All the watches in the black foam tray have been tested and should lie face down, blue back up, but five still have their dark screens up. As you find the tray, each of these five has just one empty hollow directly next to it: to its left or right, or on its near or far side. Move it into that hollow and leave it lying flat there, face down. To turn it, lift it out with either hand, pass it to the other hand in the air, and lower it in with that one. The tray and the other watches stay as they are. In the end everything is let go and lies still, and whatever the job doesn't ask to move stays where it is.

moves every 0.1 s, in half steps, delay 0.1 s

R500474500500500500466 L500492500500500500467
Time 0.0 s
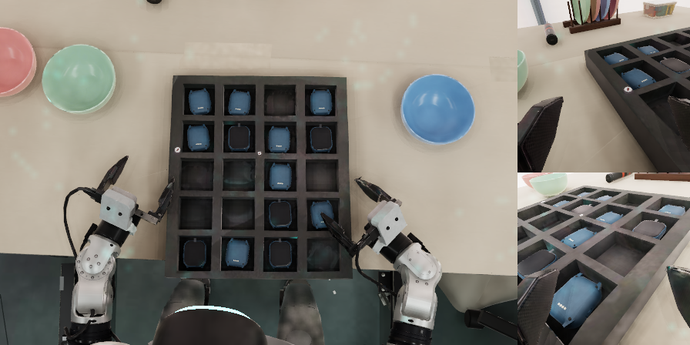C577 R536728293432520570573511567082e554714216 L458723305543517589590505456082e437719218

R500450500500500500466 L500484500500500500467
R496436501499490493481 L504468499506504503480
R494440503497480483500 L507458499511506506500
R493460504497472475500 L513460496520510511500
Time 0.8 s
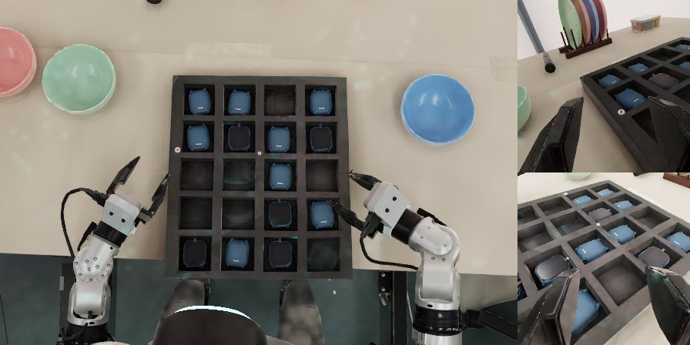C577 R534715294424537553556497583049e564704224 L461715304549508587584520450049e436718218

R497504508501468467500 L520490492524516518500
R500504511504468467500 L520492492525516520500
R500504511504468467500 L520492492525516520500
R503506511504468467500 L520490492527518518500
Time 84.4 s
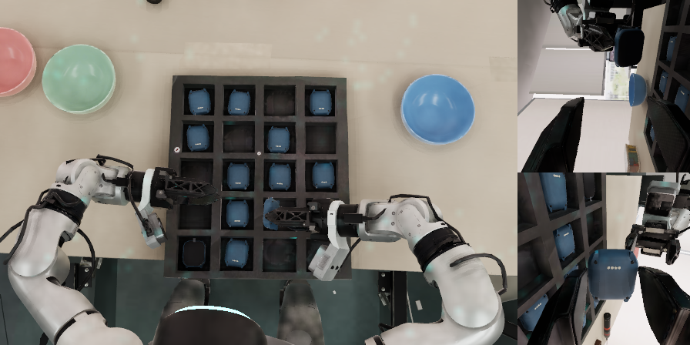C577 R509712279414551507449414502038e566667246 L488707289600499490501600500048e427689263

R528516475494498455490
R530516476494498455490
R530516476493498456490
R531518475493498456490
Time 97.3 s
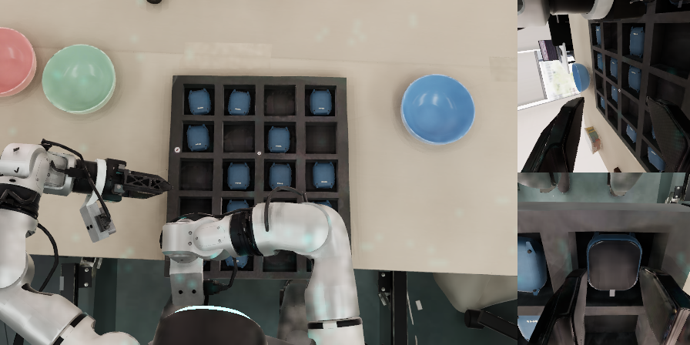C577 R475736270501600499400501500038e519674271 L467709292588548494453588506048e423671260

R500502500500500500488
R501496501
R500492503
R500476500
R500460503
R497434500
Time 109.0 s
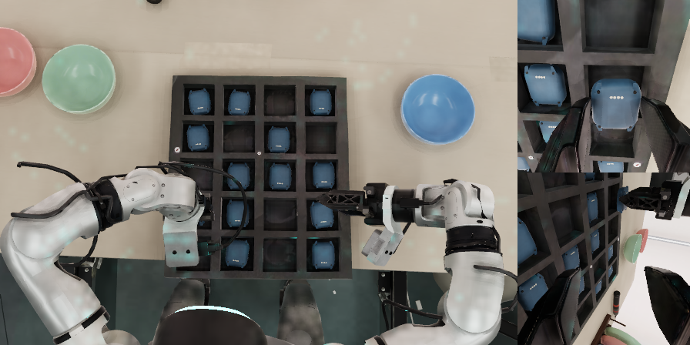C577 R528709286413549511451413503048e567672246 L476728284501600500400501501037e436662269

hold
hold
L499506501
L499510504
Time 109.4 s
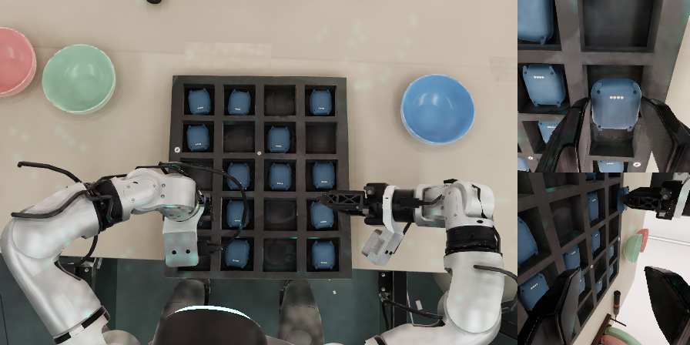C577 R528709286413549511451413503048e567672246 L475728284500600500400500501037e437663270

L499512504
L500510503
L501512501
L501514501
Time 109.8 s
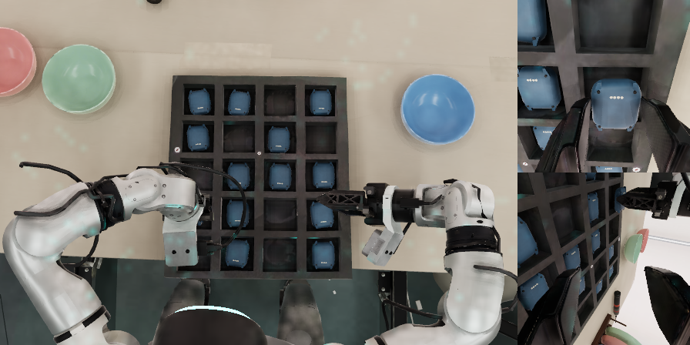C577 R528709286413549511451413503048e567672246 L475730285500600500400500501037e437663270

L501510501
L500510503
L501514501
L501510501
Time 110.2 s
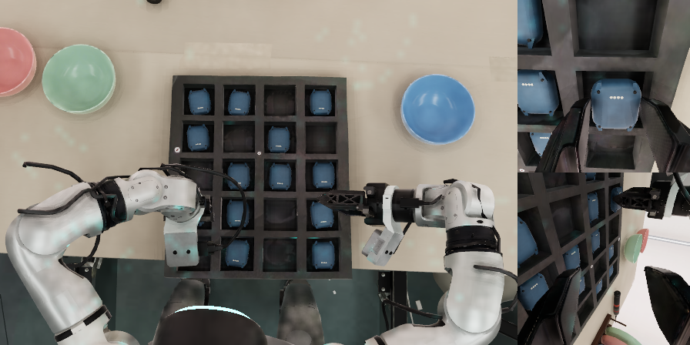C577 R528709286413549511451413503048e567672246 L475732285500600500400500501037e437665270

L501510501
L501512501
L501510501
L500510503
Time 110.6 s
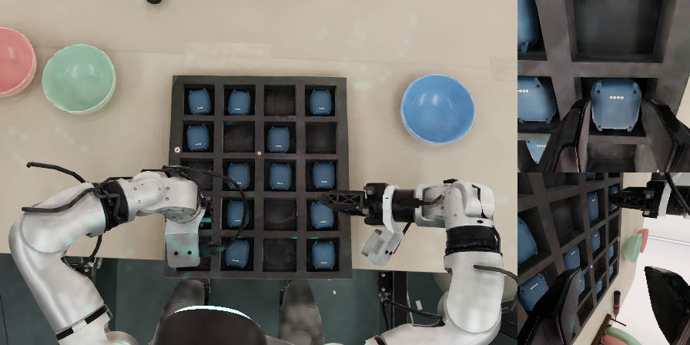C577 R528709286413549511451413503048e567672246 L475734285500600500400500501037e437666271

L500514503
L501512501
L501504501
hold
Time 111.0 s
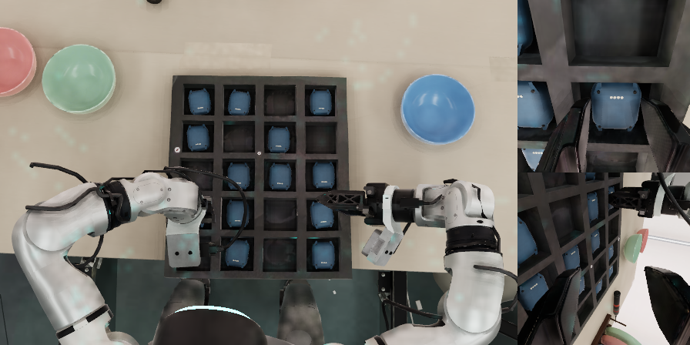C577 R528709286413549511451413503048e567672246 L475736285500600500400500501037e438667271

hold
hold
L500500500500500500514
L500500500500500500506
hold
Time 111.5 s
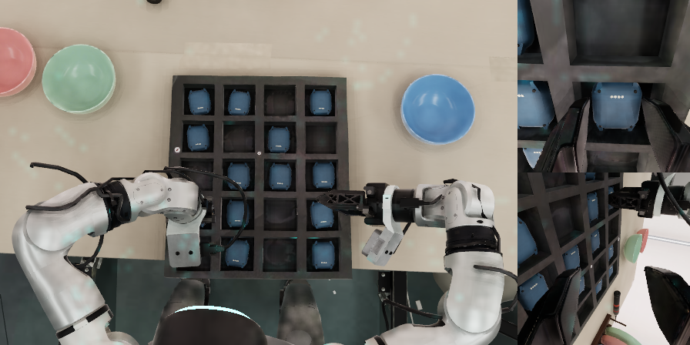C577 R528709286413549511451413503048e567672246 L475736285501600500400501501039e438667271

hold
L499484501
L500470500
L500444500
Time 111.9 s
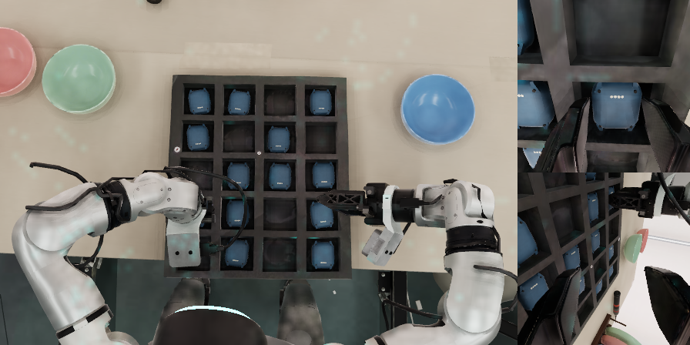C577 R528709286413549511451413503048e567672246 L475734285499600501400499501040e437665271

L503430497
L484410499497500497507
L466398503497500497506
L475430500
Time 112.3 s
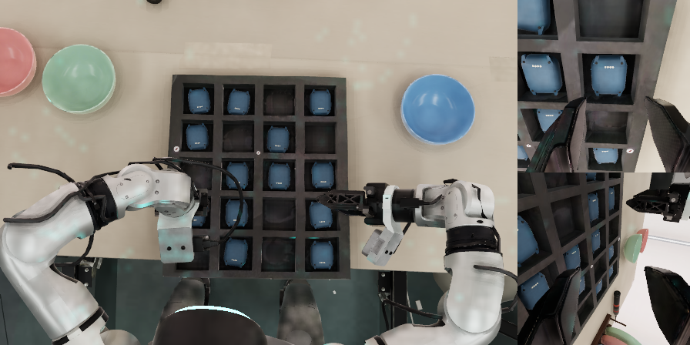C577 R528709286413549511451413503048e567672246 L472722286499600502400499500046e435660268

L494470497
L504494496
L504496499
L506496500
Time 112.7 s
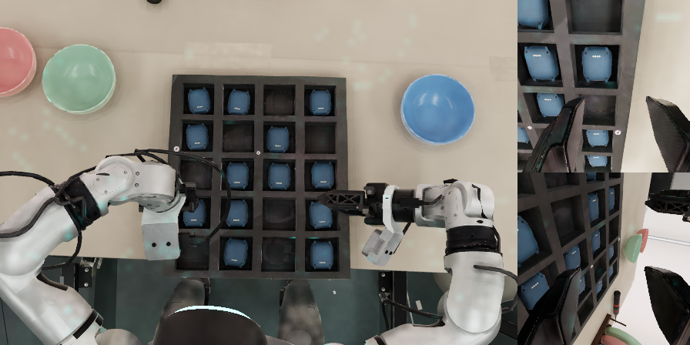C577 R528709286413549511451413503048e567672246 L470716286499600501400499501047e433657265

L506496500
L503496500
hold
hold
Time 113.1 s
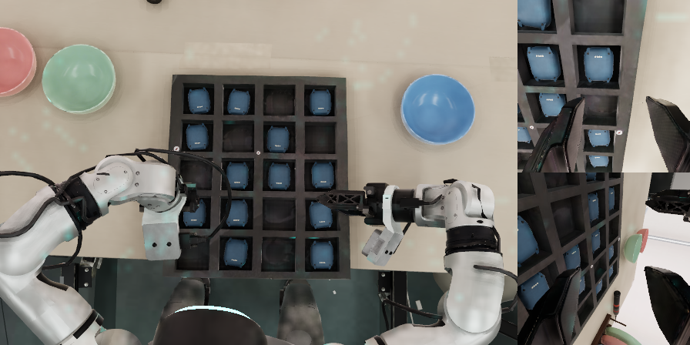C577 R528709286413549511451413503048e567672246 L470716286500600501400500501047e433657265

hold
hold
hold
hold
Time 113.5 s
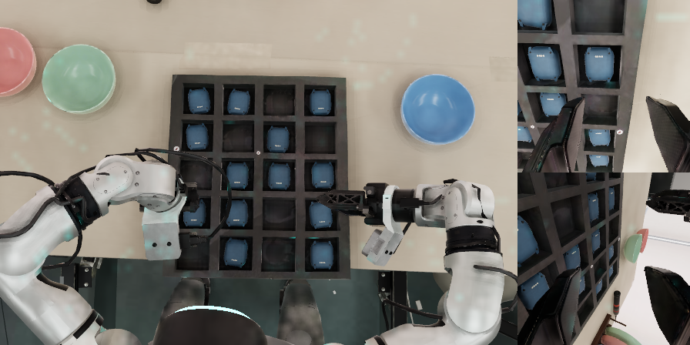C577 R528709286413549511451413503048e567672246 L470716286500600501400500501047e433657265

hold
hold
hold
hold
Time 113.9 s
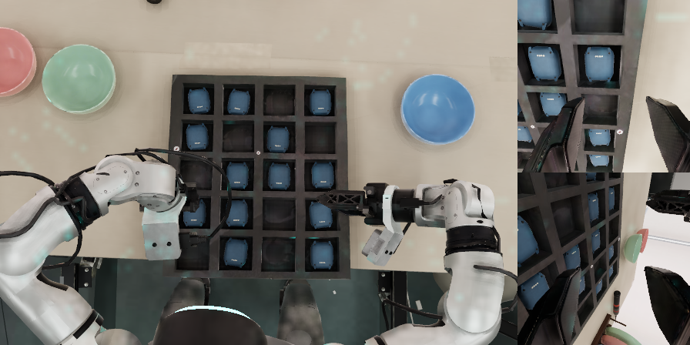C577 R528709286413549511451413503048e567672246 L470715286500600501400500501047e433657265

hold
hold
hold
hold
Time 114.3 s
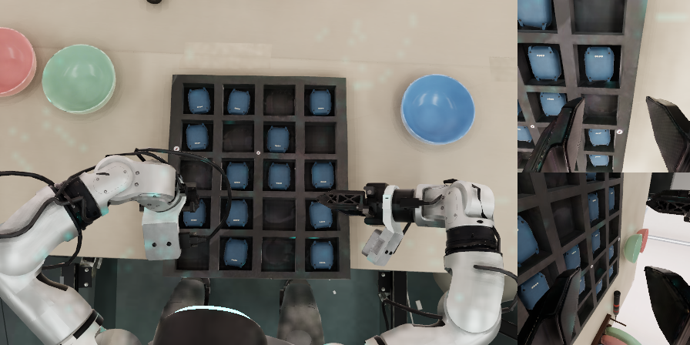C577 R528709286413549511451413503048e567672246 L470715286500600501400500501047e433657265

done
